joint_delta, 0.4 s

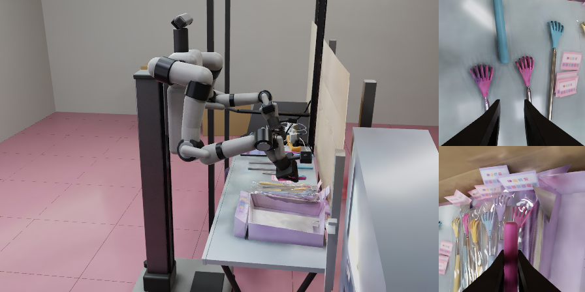R joints 12 13 19 -124 51 83 9, 494 -220 142, 53 36 -77, -4 -90 -44, 11. L joints 11 40 11 -119 61 75 1, 454 250 107, 35 -37 -86, -12 -93 36, 23. Torso joints 685. Base. Camera 372 -1763 828, -10 93 -34, 99 11 0

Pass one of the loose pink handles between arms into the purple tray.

R491541515504455510481496 L484552486527456487484499 B500500500
